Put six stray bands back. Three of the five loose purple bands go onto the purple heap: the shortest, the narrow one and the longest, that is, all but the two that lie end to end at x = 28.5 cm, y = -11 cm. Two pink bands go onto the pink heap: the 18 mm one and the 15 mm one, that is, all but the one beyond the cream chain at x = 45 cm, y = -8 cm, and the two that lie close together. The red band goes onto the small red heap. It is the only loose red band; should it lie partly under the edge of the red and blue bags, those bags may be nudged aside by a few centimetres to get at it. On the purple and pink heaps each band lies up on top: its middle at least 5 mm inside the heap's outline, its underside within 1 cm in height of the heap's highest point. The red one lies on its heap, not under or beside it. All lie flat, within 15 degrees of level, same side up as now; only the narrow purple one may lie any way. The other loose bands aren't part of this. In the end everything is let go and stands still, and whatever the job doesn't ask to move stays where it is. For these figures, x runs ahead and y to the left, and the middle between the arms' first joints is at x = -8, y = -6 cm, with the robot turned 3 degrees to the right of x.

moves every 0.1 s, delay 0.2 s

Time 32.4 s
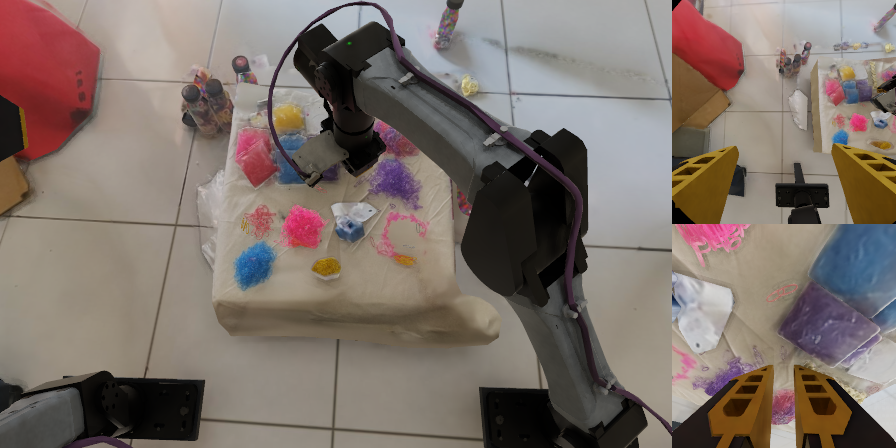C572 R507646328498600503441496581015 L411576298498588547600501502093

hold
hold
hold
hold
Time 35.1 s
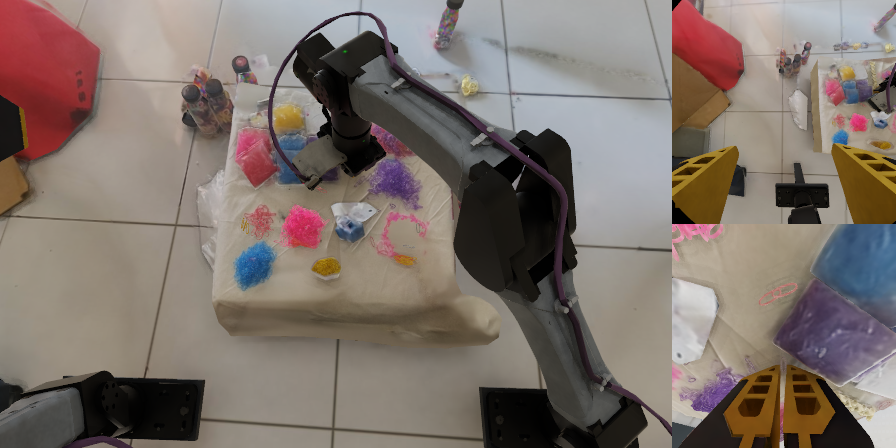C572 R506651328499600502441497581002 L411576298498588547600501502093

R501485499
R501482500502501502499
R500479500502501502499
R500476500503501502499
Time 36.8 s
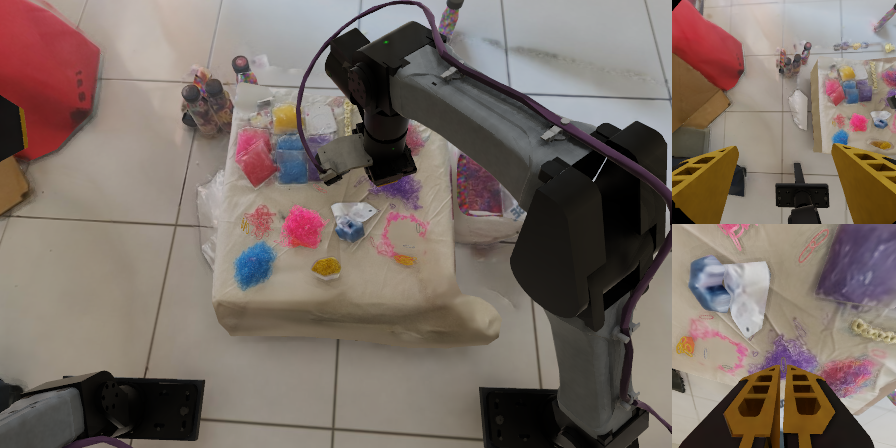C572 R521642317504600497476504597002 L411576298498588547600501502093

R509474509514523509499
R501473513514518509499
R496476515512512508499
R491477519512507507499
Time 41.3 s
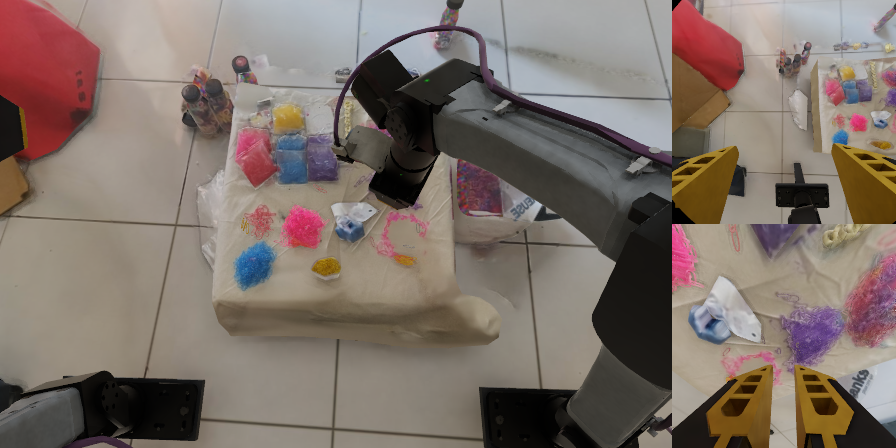C572 R523641309498600508549494587017 L411576298498588547600501502093

R499520492496500498500
R499522492496499497500
R499522492496499497500
R499522492496499497500
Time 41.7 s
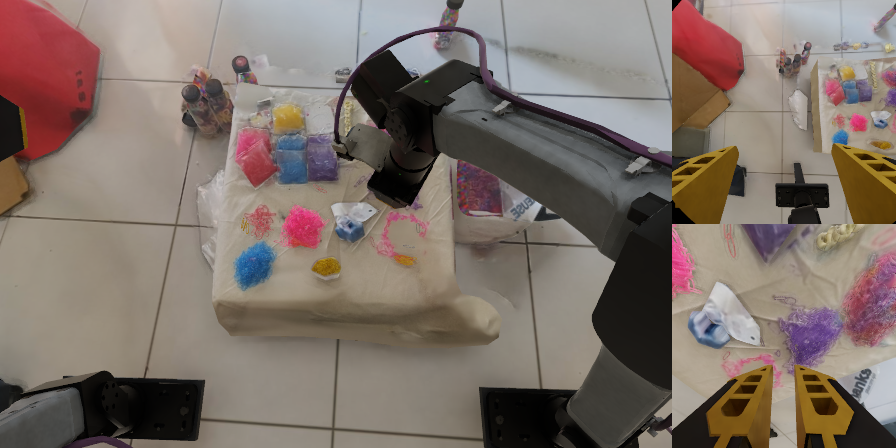C572 R522641309498600509551494586017 L411576298498588547600501502093

R499522492496499497500
R499522492496499497500
R500522492496499497500
R500521493496499497500
R501516495496499498500
R501508498
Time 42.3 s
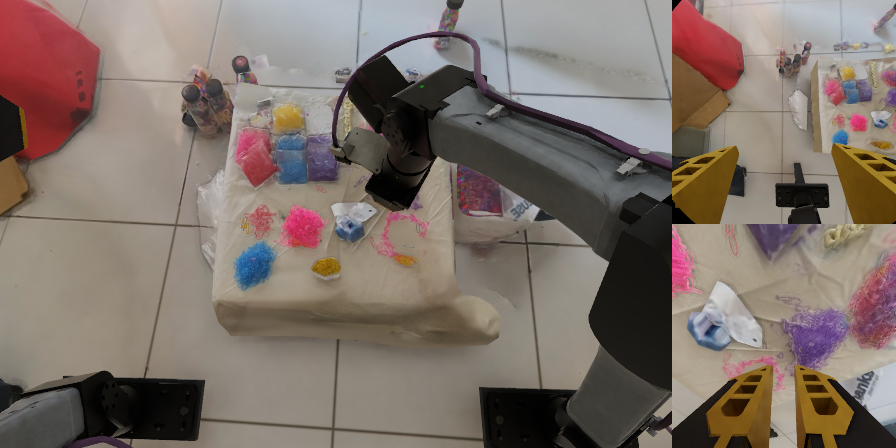C572 R522644307499600506550495586017 L411576298498588547600501502093

hold
hold
hold
hold
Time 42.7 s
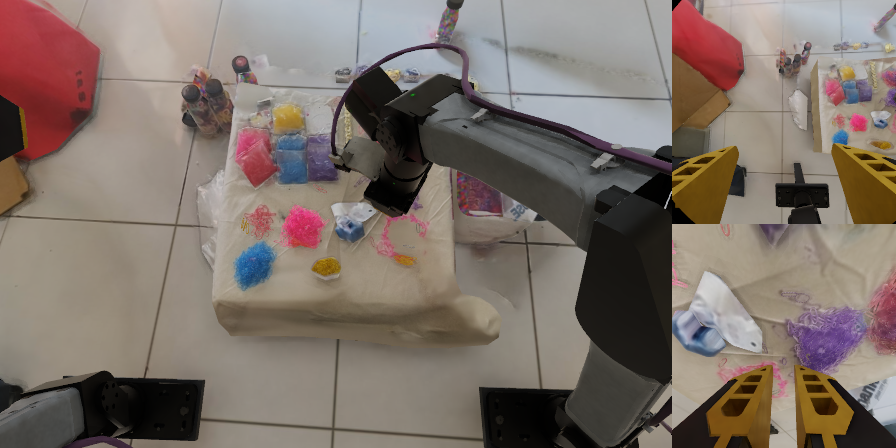C572 R522647307500600505550496586017 L411576298498588547600501502093

R502505498499500499500
R504510496497500498500
R505514495496500498500
R504516496496500497500
R504515496496500498500
R503512497497500498500
R502508499
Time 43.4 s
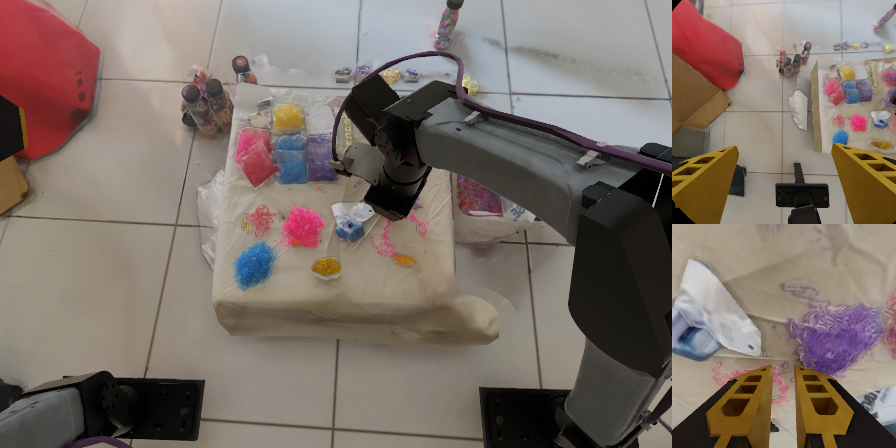C572 R523650306502600502550497587017 L411576298498588547600501502093

R502506499
R502506499
R502506499
R502506499
R502507499
R502507499
R502507499
R502507499498500499483
R502507499498500499483
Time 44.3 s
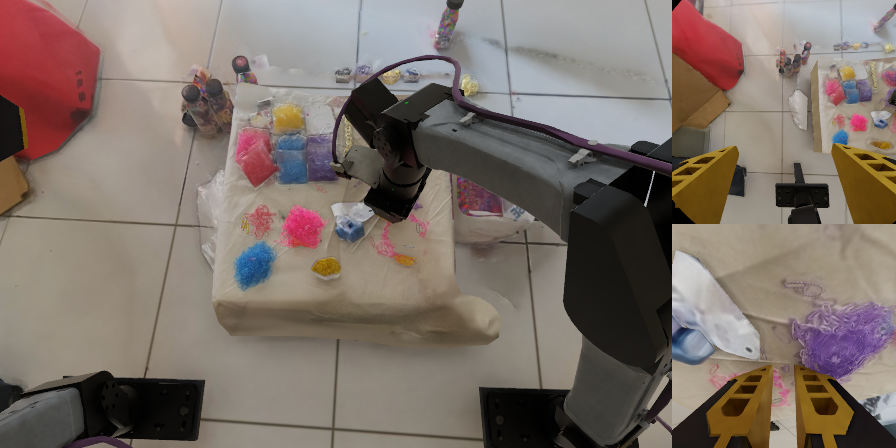C572 R523651306502600502550497587017 L411576298498588547600501502093

R502503500499500499500
R501499500500500500500
R500494502501500501500
R500489503502500502500
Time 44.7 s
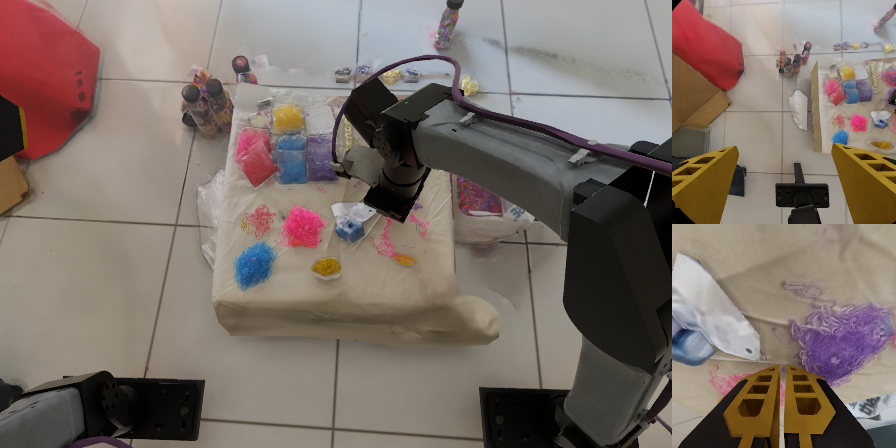C572 R523651306502600502550497587003 L411576298498588547600501502093

R499485504503500502498
R498481505504500503498
R498475506506500504498
R497470507507500505498
R497463509507498504498
R498459512505496504498
R499458517504494502498
R500457520502492501498
R504473519500492499498
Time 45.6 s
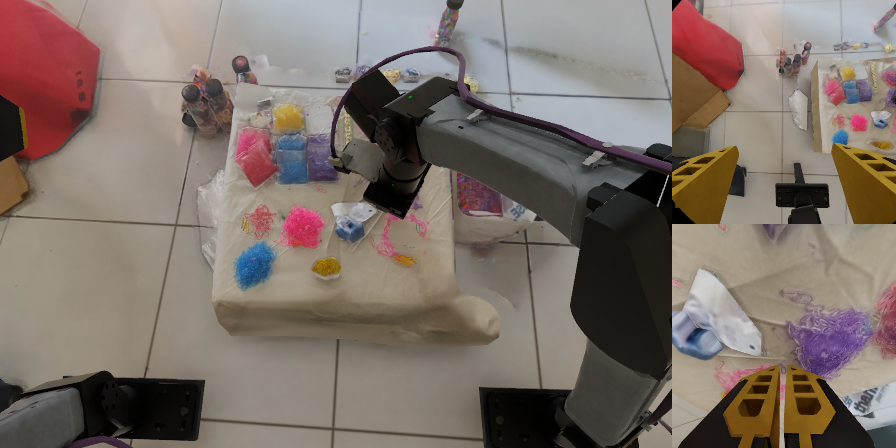C572 R521645309499600506548495588003 L411576298498588547600501502093

R509491514497492497498
R512507508494493495498
R511509506494493496498
R508502506496494497498
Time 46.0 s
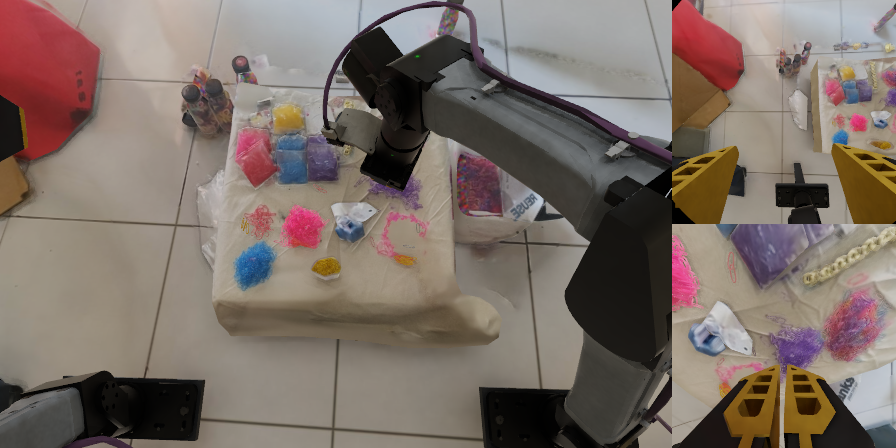C572 R520641316498600508542494591003 L411576298498588547600501502093

R506497505498496498498
R505497502498497499498
R506500499497498498498
R506503498496499498498
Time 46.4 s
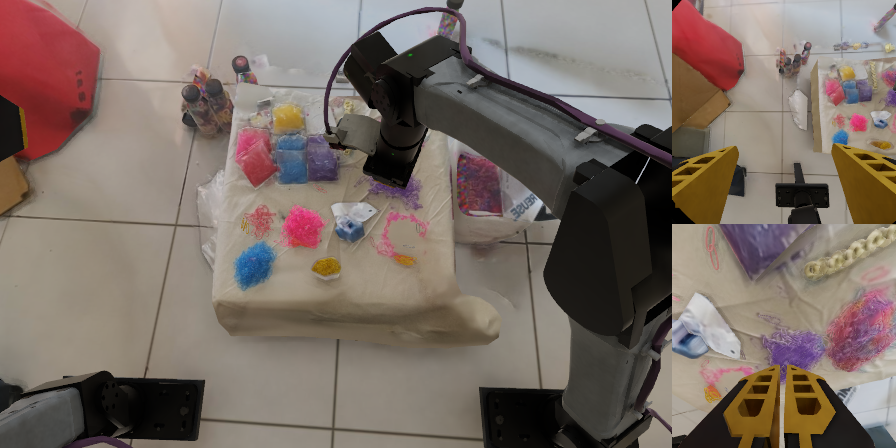C572 R521644317500600505538495592003 L411576298498588547600501502093

R506503498496499498498
R506500499497499498498
R505496500
R505494500
